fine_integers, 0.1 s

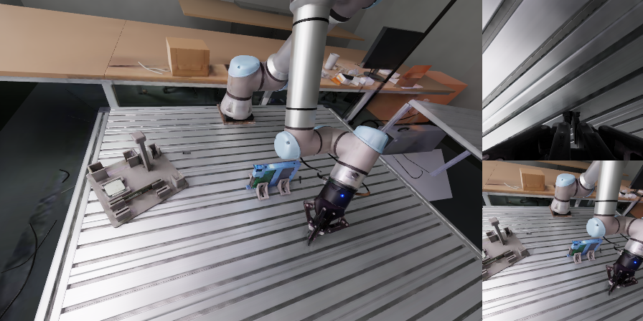R 622 48 21, 42 -40 -81, 67 75 -3, 6. Camera 721 -290 508, -61 32 -73, 29 94 17
62157,4805,2150,8998,23854,-3235,639

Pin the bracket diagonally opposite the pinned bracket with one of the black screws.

60272,3714,3867,8437,26035,-3661,21
